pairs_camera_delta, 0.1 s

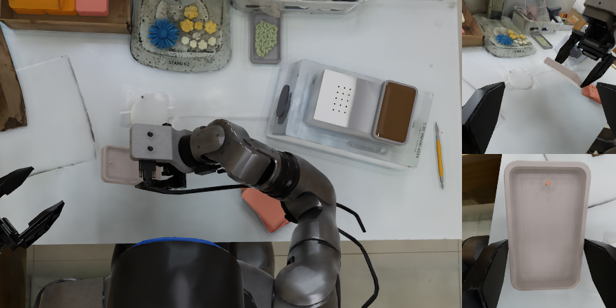R -142 19 750, -79 22 57, -6 -96 29, 59. L -271 51 679, 70 -64 30, 71 59 -39, 75. Camera 888, 8 -6 -99

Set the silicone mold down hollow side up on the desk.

R: position x=+2 y=+6 z=+35 rotation rx=+8.8 ry=+14.8 rz=-8.6 grip=-10 | L: position x=-17 y=+3 z=-1 rotation rx=-0.9 ry=-2.4 rz=-2.0 grip=+1
